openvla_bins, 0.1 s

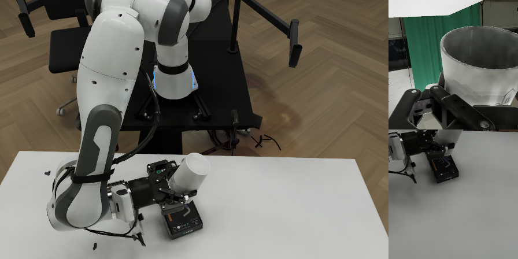R -11 135 796, 92 -20 34, -37 -74 56, 80. Camera 827, 0 -68 -73

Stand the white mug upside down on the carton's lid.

126 131 132 128 126 125 115
